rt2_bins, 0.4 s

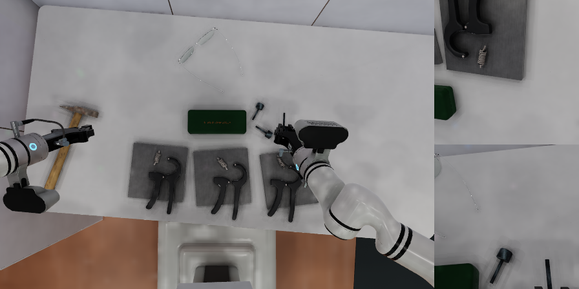R 389 -182 71, 54 12 -84, -6 -98 -17, 19. L 387 291 152, 33 -33 -88, 8 94 -33, 0. Camera 303 -5 868, 6 0 -100, -2 -100 0

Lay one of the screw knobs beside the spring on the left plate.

0 128 127 128 128 128 128 255 127 132 128 128 128 128 255
